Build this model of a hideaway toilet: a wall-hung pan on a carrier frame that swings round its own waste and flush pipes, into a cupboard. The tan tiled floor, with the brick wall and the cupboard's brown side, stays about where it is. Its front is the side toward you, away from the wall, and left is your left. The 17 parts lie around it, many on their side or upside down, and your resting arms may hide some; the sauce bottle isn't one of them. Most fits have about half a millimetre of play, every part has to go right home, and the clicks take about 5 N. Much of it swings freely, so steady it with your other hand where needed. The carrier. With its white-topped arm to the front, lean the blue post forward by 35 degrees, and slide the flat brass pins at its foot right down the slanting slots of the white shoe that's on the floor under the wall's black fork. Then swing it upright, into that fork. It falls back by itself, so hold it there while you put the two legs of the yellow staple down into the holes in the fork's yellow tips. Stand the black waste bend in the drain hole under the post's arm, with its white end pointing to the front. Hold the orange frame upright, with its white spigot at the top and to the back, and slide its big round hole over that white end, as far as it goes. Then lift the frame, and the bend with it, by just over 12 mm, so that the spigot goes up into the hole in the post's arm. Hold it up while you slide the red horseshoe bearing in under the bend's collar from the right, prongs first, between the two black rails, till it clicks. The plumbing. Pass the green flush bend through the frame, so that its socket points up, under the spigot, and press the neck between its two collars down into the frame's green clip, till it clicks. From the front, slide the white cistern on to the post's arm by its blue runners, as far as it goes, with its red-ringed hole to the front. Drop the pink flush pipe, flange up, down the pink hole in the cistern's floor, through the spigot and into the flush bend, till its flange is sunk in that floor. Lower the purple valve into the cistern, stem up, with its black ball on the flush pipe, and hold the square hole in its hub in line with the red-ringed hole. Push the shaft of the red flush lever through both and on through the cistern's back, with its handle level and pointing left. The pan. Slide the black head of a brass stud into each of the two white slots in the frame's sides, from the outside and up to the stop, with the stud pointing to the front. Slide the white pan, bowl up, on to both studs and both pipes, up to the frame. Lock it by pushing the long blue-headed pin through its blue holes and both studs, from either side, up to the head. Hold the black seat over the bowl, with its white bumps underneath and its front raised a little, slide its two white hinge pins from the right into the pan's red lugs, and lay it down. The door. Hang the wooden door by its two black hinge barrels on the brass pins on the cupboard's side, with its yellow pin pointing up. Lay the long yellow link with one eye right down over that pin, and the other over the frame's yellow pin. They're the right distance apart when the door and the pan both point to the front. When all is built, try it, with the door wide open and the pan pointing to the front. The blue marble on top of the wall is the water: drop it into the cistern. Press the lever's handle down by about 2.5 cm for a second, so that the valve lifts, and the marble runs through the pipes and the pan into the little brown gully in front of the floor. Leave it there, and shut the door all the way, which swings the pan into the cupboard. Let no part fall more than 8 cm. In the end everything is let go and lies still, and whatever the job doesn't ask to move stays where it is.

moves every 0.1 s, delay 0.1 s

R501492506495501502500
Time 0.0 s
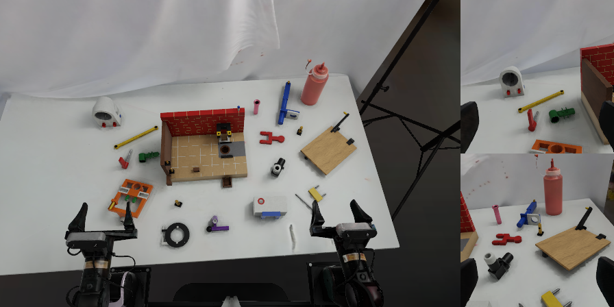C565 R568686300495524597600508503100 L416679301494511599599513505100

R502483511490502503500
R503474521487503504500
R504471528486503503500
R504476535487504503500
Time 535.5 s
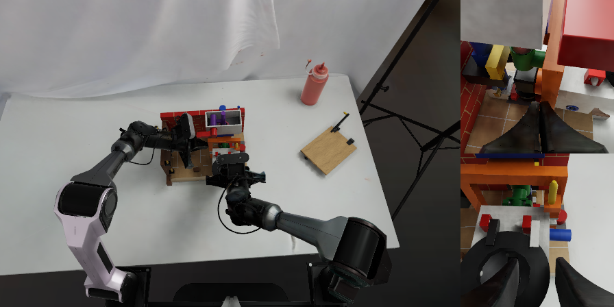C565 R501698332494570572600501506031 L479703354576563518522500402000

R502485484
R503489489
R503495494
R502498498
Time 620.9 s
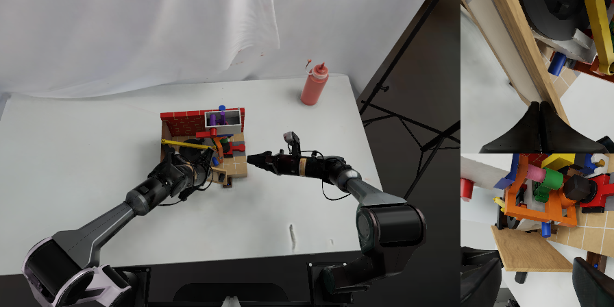C565 R515693334411537528543588520060 L481697328529587540552451570000

L503498510
L502498510
L501499510
L501499510
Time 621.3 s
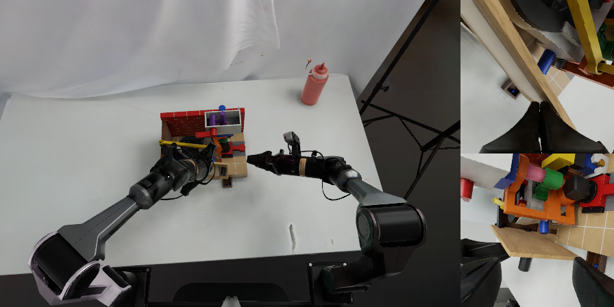C565 R515693334411537528543588520060 L482696331529587540552450569000

L501499511
L501499508
L501499508
L501499508
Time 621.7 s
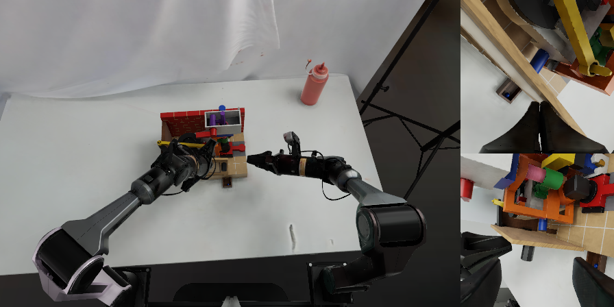C565 R515693334411537528543588520060 L482697334529587540552450569000

L501498510
L501498510
L501498507
L501499505
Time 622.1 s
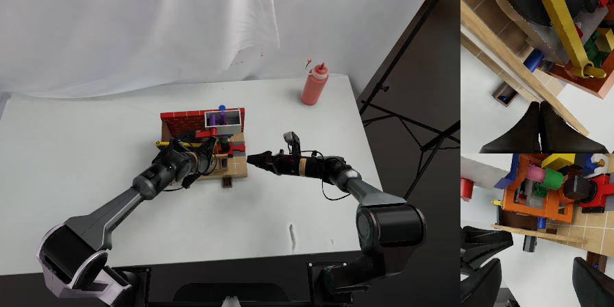C565 R515693334411537528543588520060 L482697336529587540552451570000

L501498504
L500498504
L500498504
L500498504
L500498504
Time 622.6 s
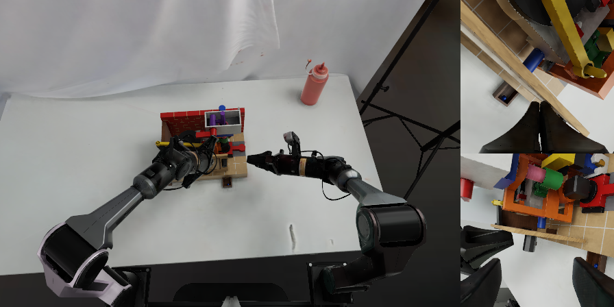C565 R515693334411537528543588520060 L482697336529587539552451570000

L500498504
L500498504
L500498503
L500498503
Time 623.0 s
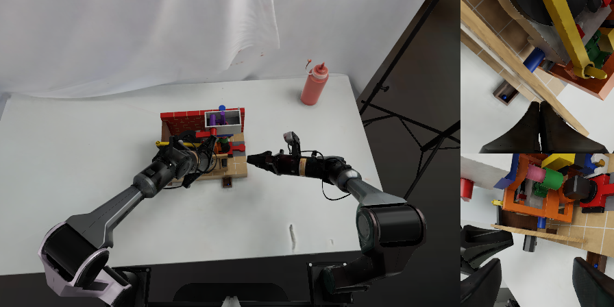C565 R515693334411537528543588520060 L482697336529588538552452571000

L500499503
L500499503
L501499503
L501499503
L501499502
L500499502
L500499502
L501499502
L500499502
L500499502
L500499502
L501499498
L502499494502500499500
L500493486
L498488478
L486482478500497500500
L474481478499494500500
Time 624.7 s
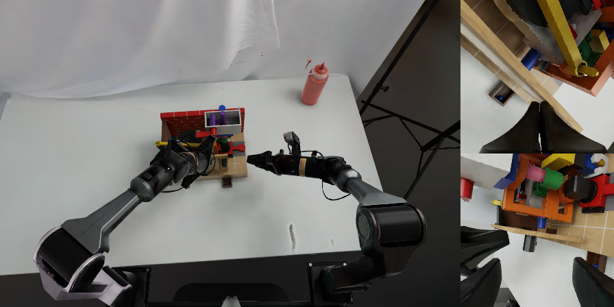C565 R515693334411537528543588520060 L482693336530585543550447569000

L463488482497492501540
L456494487495490502540
L459498489494491503540
L459498487494491502528
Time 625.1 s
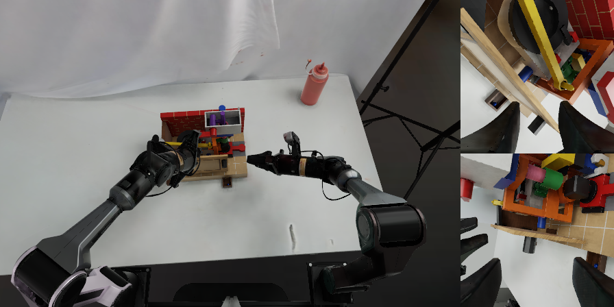C565 R515693334411537528543588520060 L472685337529581551541442570038

L458498485495490502514
L460499484494491502500
L460499483494491502500
L459500482494490501500
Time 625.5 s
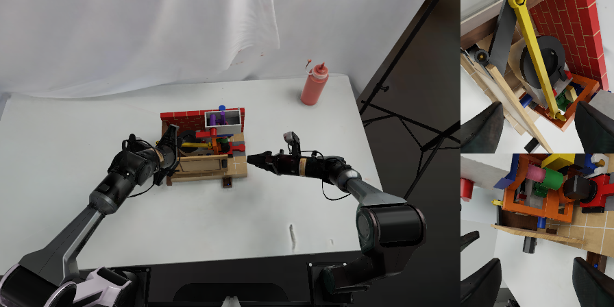C565 R515693334411537528543588520060 L459681339523580556531440574059

L462501480494491501500
L462501478495491501500
L462501476495490501500
L466502476494491500500
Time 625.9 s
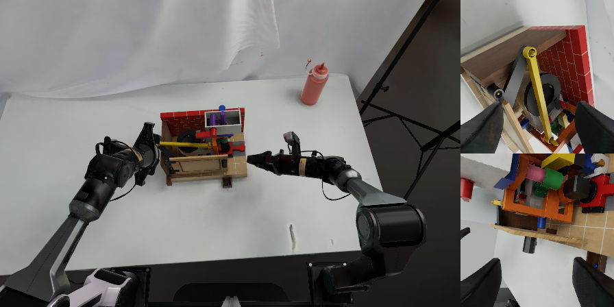C565 R515693334411537528543588520060 L445676338515578561521437575059

L471504476494492500500
L477506476494494500500
L483507476493495500500
L487508477493497500500
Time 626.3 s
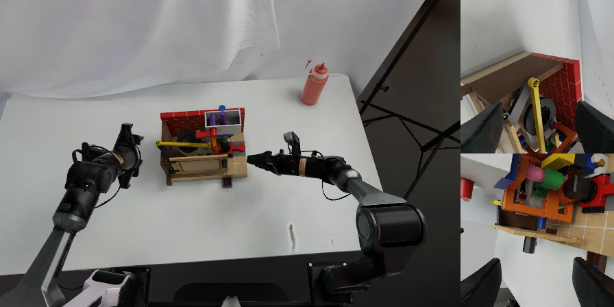C565 R515693334411537528543588520060 L434673337509576564513435575059

L493511479492498500500
L496511479492499500500
L497512479492499499500
L496511479493499499500
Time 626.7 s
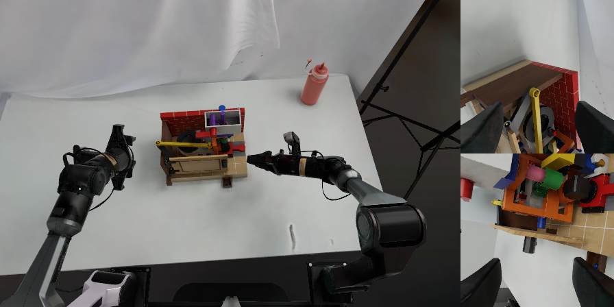C565 R515693334411537528543588520060 L430672335506576565510435575059

L496511479493499499500
L497511480493499499500
L497511480493499499500
L500512481492500499500
